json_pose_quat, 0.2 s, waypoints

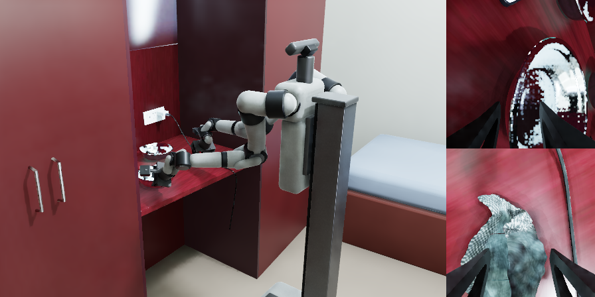R 655 -118 35, 54 -16 -83, -36 -93 -6, 59. L 591 243 44, 80 -7 -59, 49 -50 72, 37. Base. Camera -744 1422 834, 59 -73 -34, -78 -63 0
{"right": {"position": [0.655, -0.118, 0.035], "rotation": [0.028, 0.938, -0.186, 0.291], "gripper": 0.059}, "left": {"position": [0.591, 0.243, 0.044], "rotation": [0.251, 0.779, 0.434, 0.376], "gripper": 0.037}, "base": [0.000, 0.000, 0.000]}

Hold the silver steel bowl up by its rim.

{"right": {"position": [0.655, -0.119, 0.035], "rotation": [0.029, 0.938, -0.186, 0.291], "gripper": 0.060}, "left": {"rotation": [0.251, 0.780, 0.434, 0.375], "gripper": 0.038}}
